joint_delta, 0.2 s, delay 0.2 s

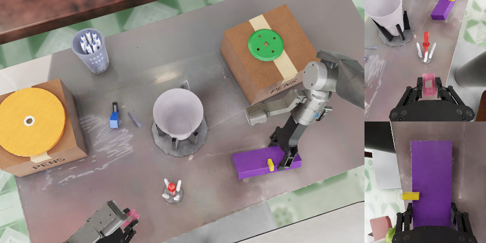R joints 35 43 -78 -61 14 14 65, 231 -244 38, -39 39 -83, 88 -11 -47, 62. L joints -16 86 80 -127 -32 2 -5, 188 142 212, 25 -66 -71, -94 -35 -1, 22. Camera 117 51 1045, 27 -9 -96, -32 -95 0

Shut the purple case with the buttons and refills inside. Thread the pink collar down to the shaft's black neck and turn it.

R425604515312478521302460 L500500500500500500500478
